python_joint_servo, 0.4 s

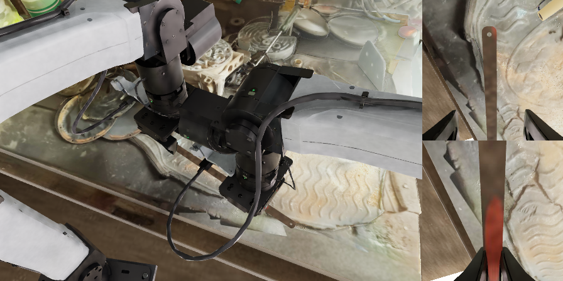R joints 68 125 112 -79 0 8, 153 57 96, -1 -3 -100, 87 -50 0, 13. L joints -29 90 76 -77 0 -89, 234 197 139, -2 0 -100, 86 -51 -2, 53. Camera -36 69 576, 52 14 -84, 14 -99 -7
right.servo_j([1.194, 2.181, 1.955, -1.376, -0.003, 0.147])
right.gripper.move(0.013)
left.servo_j([-0.513, 1.572, 1.333, -1.346, 0.006, -1.554])
left.gripper.move(0.053)

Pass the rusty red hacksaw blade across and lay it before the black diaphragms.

right.servo_j([1.194, 2.181, 1.957, -1.376, -0.003, 0.147])
right.gripper.move(0.009)
left.servo_j([-0.521, 1.570, 1.226, -1.236, 0.005, -1.568])
left.gripper.move(0.052)
